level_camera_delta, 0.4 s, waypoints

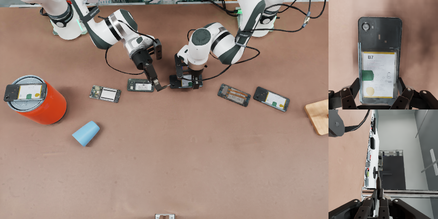R -41 817 382, 48 7 -88, 3 -100 -6, 10. L 127 1032 521, 1 100 0, -9 0 100, 77. Camera 1047, -2 94 33, 100 2 0

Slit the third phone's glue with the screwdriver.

R500500500500500500490 L509395503499552501467
